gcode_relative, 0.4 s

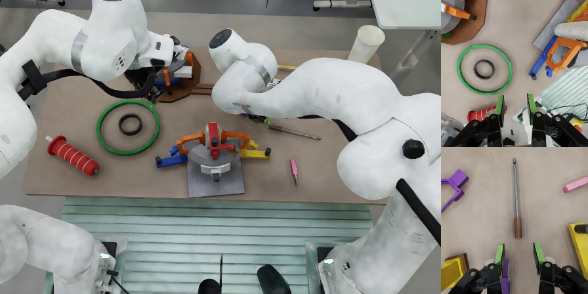R 431 -151 73, -11 -46 -88, -97 24 0, 41. L 366 193 253, 0 0 -100, -70 -72 0, 38. Camera -150 0 1036, 44 0 -90, 2 -100 1

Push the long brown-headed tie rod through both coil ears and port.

T1 G91 G1 X-3.8 Y-14.2 Z-26.6 A0.0 B0.0 C0.0 S41.0
